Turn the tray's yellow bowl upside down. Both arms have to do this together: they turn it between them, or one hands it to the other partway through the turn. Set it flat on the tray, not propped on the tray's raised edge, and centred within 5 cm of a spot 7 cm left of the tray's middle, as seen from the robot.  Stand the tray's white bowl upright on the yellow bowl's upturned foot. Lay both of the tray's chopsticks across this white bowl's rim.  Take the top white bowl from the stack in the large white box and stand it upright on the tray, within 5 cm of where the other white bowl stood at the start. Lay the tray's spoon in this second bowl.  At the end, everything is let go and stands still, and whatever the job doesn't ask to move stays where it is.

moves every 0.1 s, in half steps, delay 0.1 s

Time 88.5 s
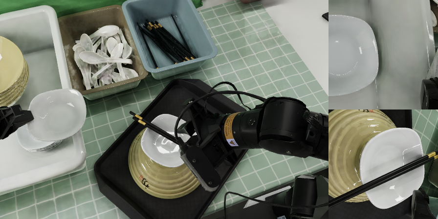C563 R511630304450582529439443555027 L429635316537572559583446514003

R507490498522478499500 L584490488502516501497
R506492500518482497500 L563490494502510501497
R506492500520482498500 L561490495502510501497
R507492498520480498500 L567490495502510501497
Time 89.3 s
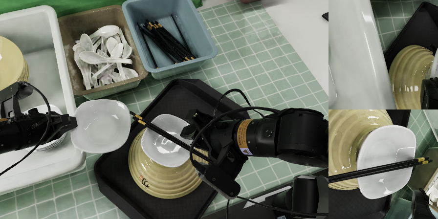C563 R513627302444577532429436529027 L454635312548572550584446499003

R507492498520482498500 L578490494502512501497
R504494499517484499500 L561490495502508501497
R502496501513490498500 L554488497504508501497
R501496503509494499500 L546486501504506501497
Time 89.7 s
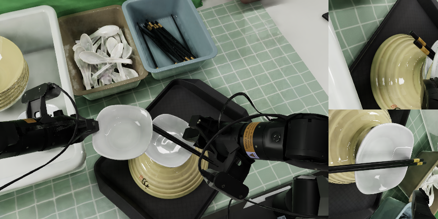C563 R514626301442574533426435517027 L466635310551573545584446492003

R501496503507494498500 L544486502504506499497
R501498504506496500500 L539484504504504499497
R501498503506496500500 L531486508504502499497
L524486510504502499497
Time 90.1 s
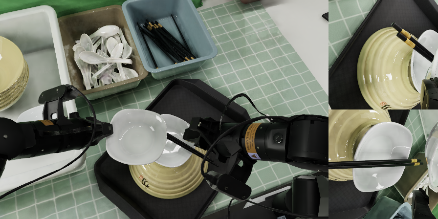C563 R514626301441573533426434513027 L473635309554573542583446488003

L518488510
L516488509504500499497
L516490509
L517490512504500501497
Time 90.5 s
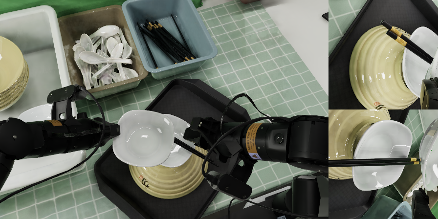C563 R514626301441573534426434512027 L476634308555573541583446486003

L515490511
L508488513
L502488513
L500488513
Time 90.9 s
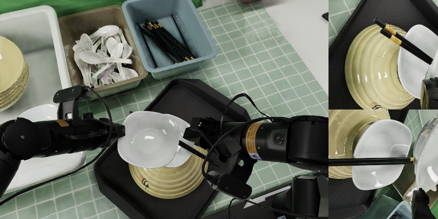C563 R514626301441573534426434512027 L478634308555573541583447485003

L500490513
L500490513
L499492510
L500494506
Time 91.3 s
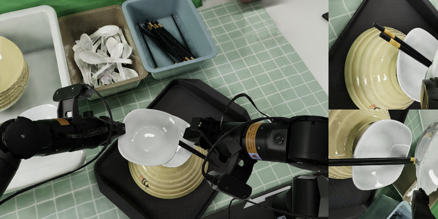C563 R514626301441573534426434512027 L478633309554573542583447485003

L499498504
hold
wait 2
R492510504499498502500
R485518506497498503500
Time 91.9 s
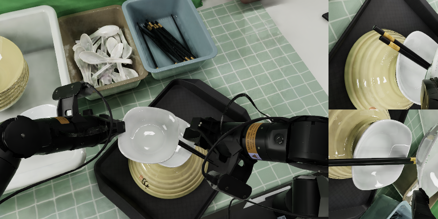C563 R513626301440573534426434512027 L478633310554573543583447485003

R476528509497496503500
R472532508497496503500
R474530508
R477530507497498501500
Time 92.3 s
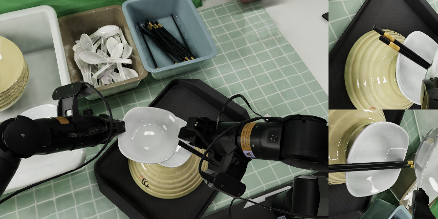C563 R510629302437570533428431510027 L478633310554573543583447485003

R481526506
R483522507
R485522508496498499500
R485522506
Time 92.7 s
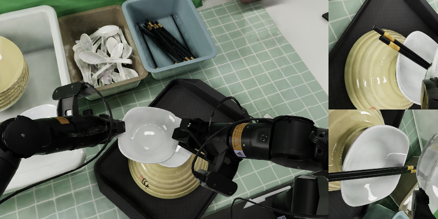C563 R508632303436570532429430511027 L478633310554573543583447485003

R485522506
R490518505
R494514504
R497512503
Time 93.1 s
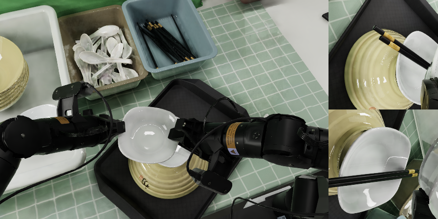C563 R506634304436570531429430510027 L478633310554573543583447485003

R497510501
R497508501
R497508501
R499504502
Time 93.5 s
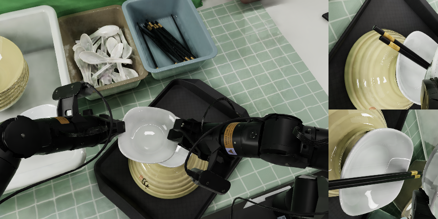C563 R506635304437571531428431511027 L478633310554573543583447485003

hold
hold
hold
R500500500500500500472
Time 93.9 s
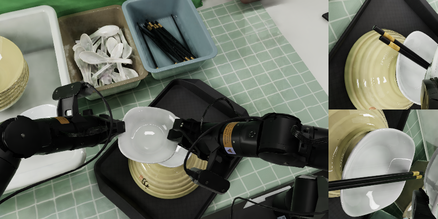C563 R506635304437571530428432511027 L478633310554573543583447485003

R500498500499500502472
R500500500500500500486
hold
hold
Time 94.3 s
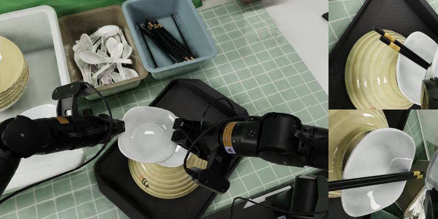C563 R506635304437572530428432512004 L478633310554572543583447485003

hold
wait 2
L501500498500502500527
L501500498500502500527
L501500498500502500519
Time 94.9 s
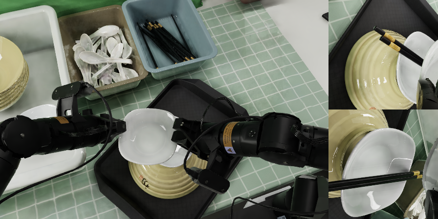C563 R506636304437572530428432512003 L478633310554572543583446485026

hold
hold
hold
hold
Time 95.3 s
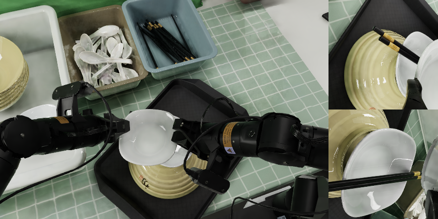C563 R506636304437572530428432512003 L478633310554572543583447485029

L496492494
L489486488
R511500506500506500497 L470472477501498503500
R522502511500510500497 L451460469505494504500
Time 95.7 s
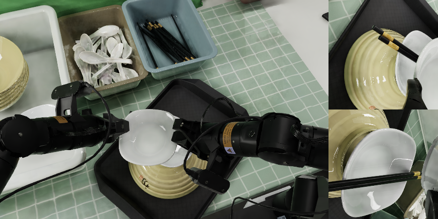C563 R506636304437572530428432512003 L477632309555572542583446485029

R547508524499520497497 L432460465511488510500
R570510532498528493497 L421470465514484515500
R564510530498526493497 L435486472511486516500
R569510533496530492497 L437500473511484516500
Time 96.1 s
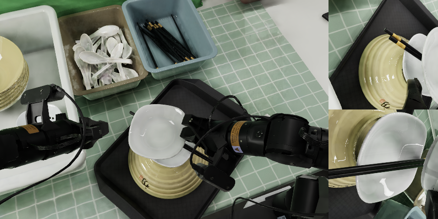C563 R514637308443573537428434520003 L466624305547571552587453486029

R574512537496532492497 L433506474511482518500
R578512537496534492497 L430504475513478519500
R582516538496534492497 L427500478516476520500
R586518539496534492497 L425500477520476521500
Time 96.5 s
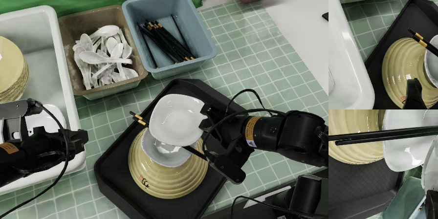C563 R524639314453576545430437533003 L457625300535572560592462491029

R583516536498532493497 L429500479519478519500
R577530530498530493497 L434500478519478519500
R572542526496530492497 L438498477517480518500
R562546523496526494497 L446498480515482518500
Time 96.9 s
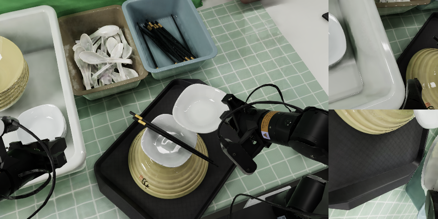C563 R536642320463578551433440544003 L448624296523569569596471497029

R550554521499524496497 L456500486512486515500
R540562518501520498497 L468500489509488509500
R539570517503518499497 L473500493508490507500
R531576515502516501497 L480500496506492506500
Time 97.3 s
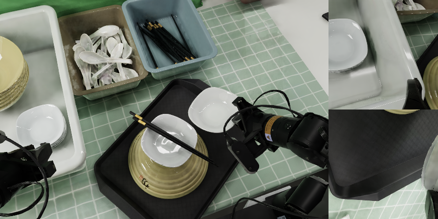C563 R545654323474580554437444554003 L441624293514565574597477502029

R522574509502514501497 L486500497505494504500
R515568507500512500497 L492500499
R508558503500508500497 L494502500
R502548501 L494502500
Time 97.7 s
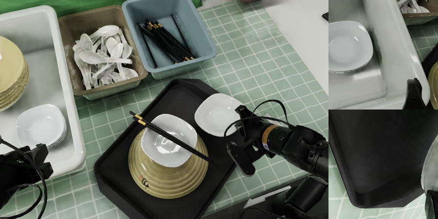C563 R549665324479580556441444558003 L440624293512565575598479503029

R498540499 L494502500
R497534497 L496500501
R497528497
R499524497
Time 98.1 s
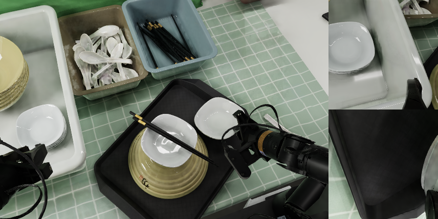C563 R549670324479580557441443558003 L440624293510564576598479504029

R499522497
R501522496
R501518496
R501516496
